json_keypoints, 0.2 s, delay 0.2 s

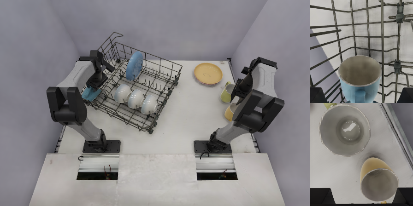R 207 -415 154, 4 -5 -100, -53 -85 2, 29. L 300 379 142, 24 32 -92, -46 -79 -40, 36. Camera -191 10 855, 49 0 -87, 0 -100 0
{"right": {"points": [201.8, -409.1, 273.9, 219.6, -394.1, 153.6, 193.8, -435.9, 154.6]}, "left": {"points": [272.0, 340.6, 252.2, 287.4, 357.2, 131.1, 313.3, 401.3, 153.2]}}

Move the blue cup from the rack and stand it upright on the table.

{"right": {"points": [199.3, -407.7, 280.9, 218.2, -392.7, 160.8, 192.9, -434.5, 161.6]}, "left": {"points": [270.2, 340.8, 255.8, 287.4, 356.1, 134.8, 313.3, 400.3, 156.9]}}
